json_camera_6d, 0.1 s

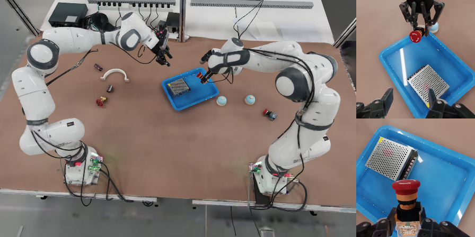R 168 -245 1311, -35 39 85, 55 -65 52, 36. L -52 -347 1250, 58 45 68, -19 89 -42, 54. Camera 1182, 0 -45 -89
{"right": {"position": [0.168, -0.245, 1.311], "rotation": [-0.761, -0.648, -0.017, 0.545, -0.654, 0.525], "gripper": 0.036}, "left": {"position": [-0.052, -0.347, 1.250], "rotation": [0.794, -0.111, -0.598, -0.191, 0.888, -0.419], "gripper": 0.054}}

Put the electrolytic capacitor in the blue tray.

{"right": {"position": [0.185, -0.233, 1.329], "rotation": [-0.611, -0.748, 0.259, 0.776, -0.502, 0.381], "gripper": 0.000}, "left": {"position": [-0.148, -0.353, 1.272], "rotation": [0.841, 0.047, -0.540, -0.282, 0.889, -0.361], "gripper": 0.054}}
